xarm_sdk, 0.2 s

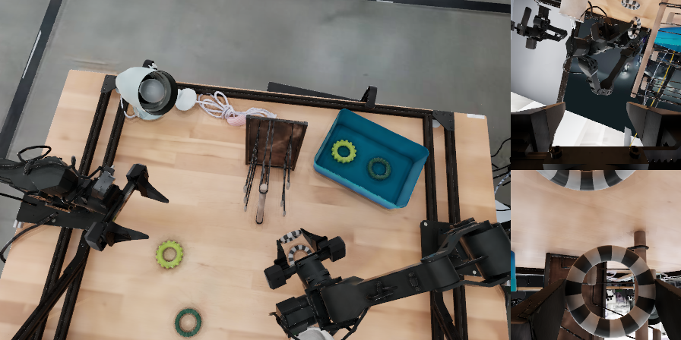R -40 -66 76, 72 43 -55, -50 87 2, 60. L -50 222 212, -22 -97 0, 93 -22 -28, 80. Camera -168 18 910, 32 2 -95, 11 -99 2
right.set_servo_cartesian([-40.3, -66.1, 75.6, 178.0, 56.7, -151.6])
right.set_gripper_position(641)
left.set_servo_cartesian([-50.0, 222.3, 212.3, -89.1, 73.4, 167.9])
left.set_gripper_position(850)

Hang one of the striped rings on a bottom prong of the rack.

right.set_servo_cartesian([-24.3, -56.5, 62.7, 178.0, 56.7, -151.4])
right.set_gripper_position(203)
left.set_servo_cartesian([-50.0, 222.4, 212.5, -89.2, 73.5, 167.8])
